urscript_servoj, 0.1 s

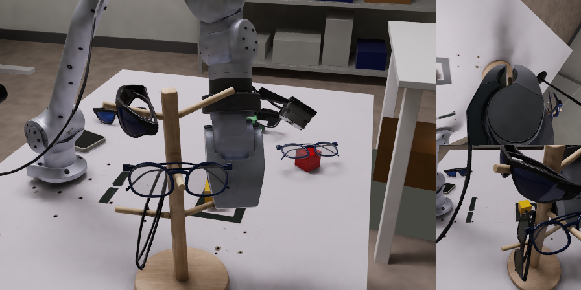R joints -16 116 -99 56 -22 53, 422 -221 150, 15 -45 -88, 26 -84 47, 18. Camera 547 -857 594, -20 86 -48, 97 23 0
servoj([-0.2830, 2.0170, -1.7292, 0.9775, -0.3926, 0.9248])
rq_move(209)

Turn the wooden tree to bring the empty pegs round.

servoj([-0.2880, 2.0197, -1.7391, 0.9820, -0.3919, 0.9212])
rq_move(255)
